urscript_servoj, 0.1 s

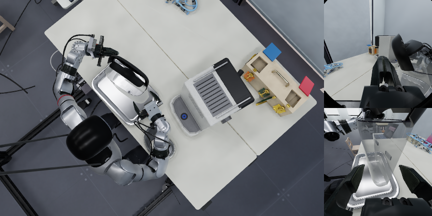R joints -36 -29 20 -22 31 44 45, 258 43 142, 15 96 -23, 99 -15 -2, 81. L joints -14 56 22 16 -59 9 -73, 297 244 223, 59 -78 20, -80 -61 1, 0. Camera 163 -183 1356, 10 11 -99, 74 -67 0
servoj([-0.6341, -0.5123, 0.3455, -0.3862, 0.5356, 0.7614, 0.7790]) # right
rq_move(3) # right
servoj([-0.2381, 0.9841, 0.3791, 0.2849, -1.0371, 0.1640, -1.2762]) # left
rq_move(255) # left

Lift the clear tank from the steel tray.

servoj([-0.6463, -0.4930, 0.3649, -0.3767, 0.5248, 0.7720, 0.7614]) # right
rq_move(0) # right
servoj([-0.2569, 0.9739, 0.3595, 0.2448, -1.0402, 0.1815, -1.2256]) # left
